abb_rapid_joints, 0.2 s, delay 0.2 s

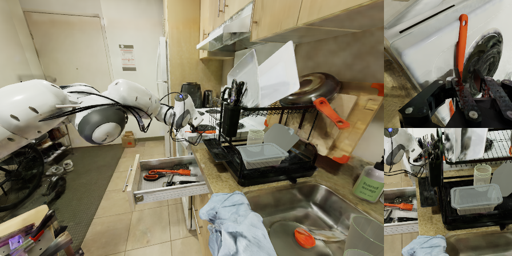R joints -11 64 25 -59 -15 159 62, 927 79 69, 63 21 -75, 60 47 65, 27. Camera 203 -505 432, 71 61 -35, 66 -75 1
MoveAbsJ [-11.2,64.1,25.2,-58.6,-14.8,159.4,62.4], vmax, fine, tool0;
g_MoveTo 26.7;

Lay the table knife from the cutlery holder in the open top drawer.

MoveAbsJ [-13.9,56.1,25.5,-68.7,-15.0,161.2,64.2], vmax, fine, tool0;
g_MoveTo 28.5;
